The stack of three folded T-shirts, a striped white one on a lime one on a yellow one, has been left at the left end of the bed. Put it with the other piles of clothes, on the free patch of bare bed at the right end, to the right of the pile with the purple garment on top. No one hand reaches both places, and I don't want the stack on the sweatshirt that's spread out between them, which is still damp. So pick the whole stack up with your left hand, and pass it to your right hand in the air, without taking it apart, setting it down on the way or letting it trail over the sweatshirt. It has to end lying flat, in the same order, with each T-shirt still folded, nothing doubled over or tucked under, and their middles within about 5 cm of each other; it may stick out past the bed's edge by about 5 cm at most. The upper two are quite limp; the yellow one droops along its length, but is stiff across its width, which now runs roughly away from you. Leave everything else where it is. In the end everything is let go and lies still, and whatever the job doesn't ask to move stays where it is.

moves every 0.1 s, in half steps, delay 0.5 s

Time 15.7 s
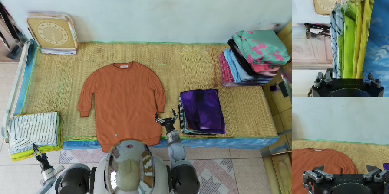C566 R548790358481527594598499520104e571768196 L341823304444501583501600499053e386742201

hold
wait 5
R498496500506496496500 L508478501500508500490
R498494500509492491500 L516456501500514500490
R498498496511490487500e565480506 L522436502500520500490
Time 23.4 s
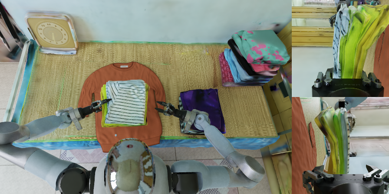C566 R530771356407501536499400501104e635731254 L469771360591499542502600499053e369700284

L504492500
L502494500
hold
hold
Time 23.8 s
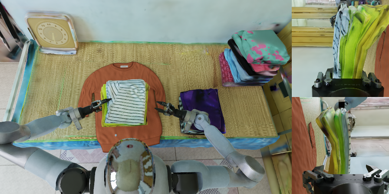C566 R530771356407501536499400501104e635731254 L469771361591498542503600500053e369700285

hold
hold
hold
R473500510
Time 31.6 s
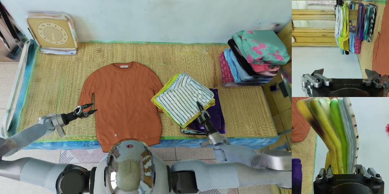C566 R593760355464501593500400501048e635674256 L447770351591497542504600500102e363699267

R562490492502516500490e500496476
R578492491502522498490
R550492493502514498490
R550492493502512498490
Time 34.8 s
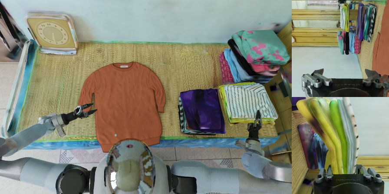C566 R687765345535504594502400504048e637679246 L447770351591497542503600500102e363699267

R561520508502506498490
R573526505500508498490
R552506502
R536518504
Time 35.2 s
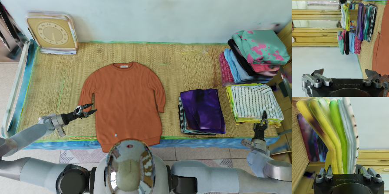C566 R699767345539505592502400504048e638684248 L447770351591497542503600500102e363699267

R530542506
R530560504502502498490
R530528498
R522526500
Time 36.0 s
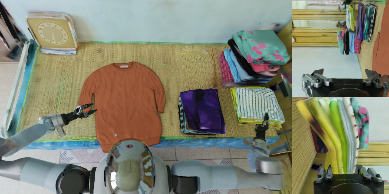C566 R712784348543505590503400504048e640703254 L447770351591497542503600500102e363699267

R518542497498504498490
R508544497
R510538497
R518530497498500496490
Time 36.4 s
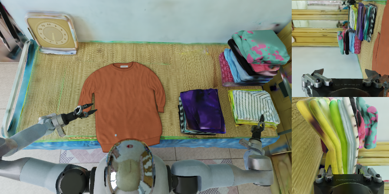C566 R713796349543505590503400504048e639714257 L447770351591497542503600500102e363699267

R514532497e488544497
R514516495e491528493
R516508495
R514510497498502498490
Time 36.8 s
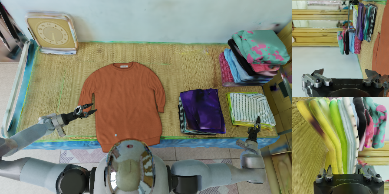C566 R713806349544507590504400506048e637723259 L447770351591497542503600500102e363699267

R510514497
R510508497
R510506497
R510508497
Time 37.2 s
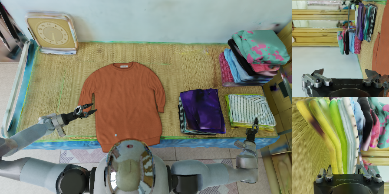C566 R714813349544507590503400507048e634732260 L447770351591497542503600500102e363699267

R510508497
R508508497498500500490
R508506497
R508504497
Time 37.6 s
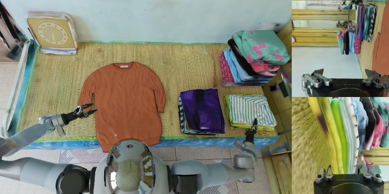C566 R714816349544508589504400507048e633735260 L447770351591497542503600500102e363699267

R506502496
R506500496
R506500498
R506500498
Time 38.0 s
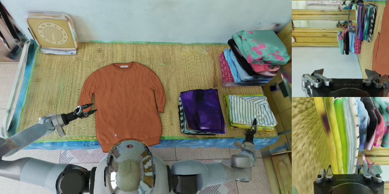C566 R714818349544508589504400507048e631738261 L447770351591497542503600500102e363699267

R506500498
R504500498
hold
hold
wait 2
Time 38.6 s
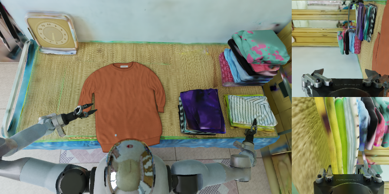C566 R715818349544508589504400507048e631739261 L447770351591497542503600500102e363699267

hold
R500502500490500503517
R502504502482500507517
R496504506481498509528
R491502513485500511518
R493502511485500511523
R495498512485500511515
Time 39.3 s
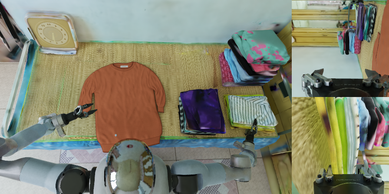C566 R716818348544511589504401510049e632736260 L447770351591497542503600500102e363699267

R485496481492500507511
R473494452
R473512458
R473510458
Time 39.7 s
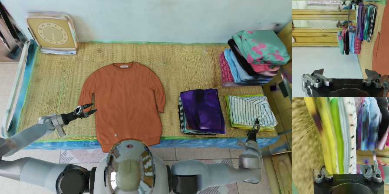C566 R716820348543527586511404525081e636725259 L447770351591497542503600500102e363699267

R474498446
R481504455
R477504457
R472500446
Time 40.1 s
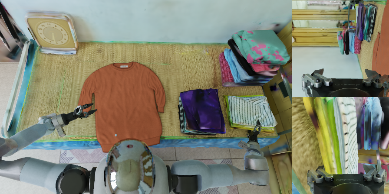C566 R714819343542532585513405529091e638718257 L447770351591497542503600500102e363699267

R479506455
R477490463498500502508
R479462461500500500508
R478456449500500500510
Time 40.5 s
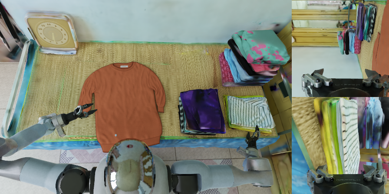C566 R710819333542531585513405529092e639714255 L447770351591497542503600500102e363699267

R472462450500500502506
R478482469
R487498491
R490506503
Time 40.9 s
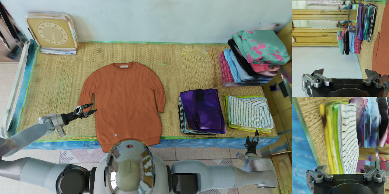C566 R707816325543531585512405528095e640709254 L447770351591497542503600500102e363699267

R492504503
R492504503
R496502502
hold
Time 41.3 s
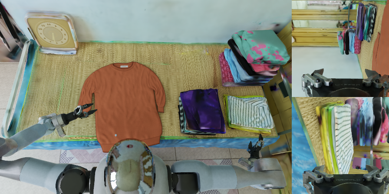C566 R705808317543531585512405529103e640700253 L447770351591497542503600500102e363699267

hold
hold
hold
hold
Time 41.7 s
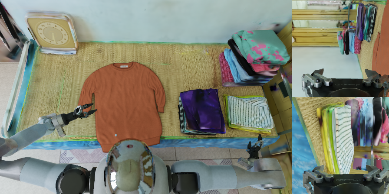C566 R704809317543531585513405529103e640700253 L447770351591497542503600500102e363699267

hold
hold
hold
hold
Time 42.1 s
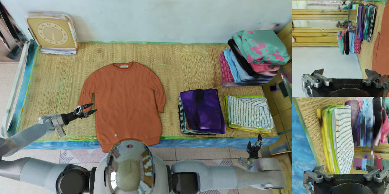C566 R704809317542531585513405529103e640700253 L447770351591497542503600500102e363699267

hold
hold
hold
hold
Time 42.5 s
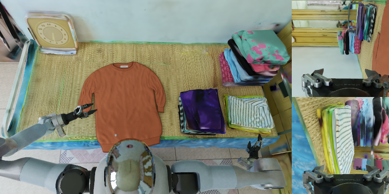C566 R704809317542531585513405529103e640700253 L447770351591497542503600500102e363699267

hold
hold
hold
hold
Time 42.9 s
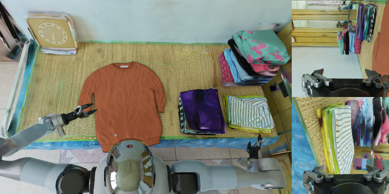C566 R704809317542531585513405529103e640700253 L447770351591497542503600500102e363699267

done
